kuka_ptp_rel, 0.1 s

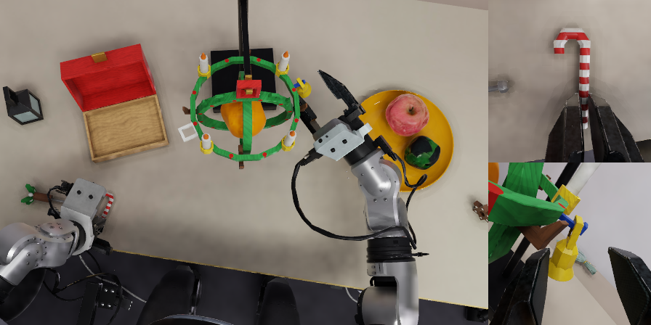R joints -49 -33 21 26 15 -19 26, 422 -62 188, 67 73 11, 55 -60 58, 45. L joints 16 82 9 -28 -98 56 24, 178 250 12, 34 -6 -94, -16 -99 0, 6. Camera 136 -17 828, 23 5 -97, 19 -98 0

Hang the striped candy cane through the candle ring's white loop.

R: GRIP(46.2)
L: GRIP(0.0)
